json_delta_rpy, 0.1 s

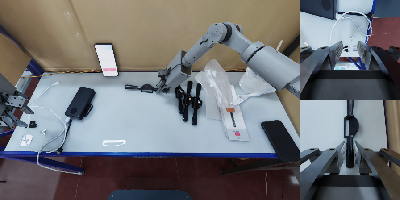R 605 -49 21, 12 41 -91, 99 -10 8, 17. L 416 386 124, 0 14 -99, -100 0 0, 36. Camera 232 -21 545, 51 2 -86, 1 -100 -2

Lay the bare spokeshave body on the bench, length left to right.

{"right": {"position": {"x": 0.8, "y": 0.8, "z": 1.2}, "rotation": {"roll": 0.1, "pitch": -0.2, "yaw": -0.1}, "grip": 0.47}, "left": {"grip": 0.48}}
